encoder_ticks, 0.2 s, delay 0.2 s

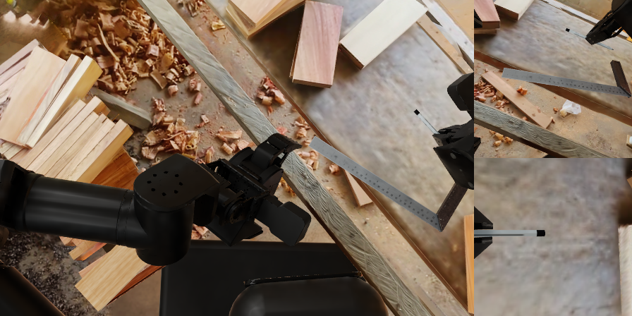R joints 86 -85 -80 -126 -85 65 2, 346 -369 41, 29 19 -94, 54 -84 -1, 6. L joints -88 43 -95 -148 35 53 -19, 309 -52 110, 23 -63 -74, -71 41 -57, 104. Camera 169 54 991, 19 -2 -98, -11 -99 0
3028,1076,1137,611,1075,2783,2075,6,1045,2536,969,366,2444,2655,1833,104

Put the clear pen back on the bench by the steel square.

3032,1076,1146,612,1081,2771,2073,0,1045,2536,969,366,2444,2655,1833,104
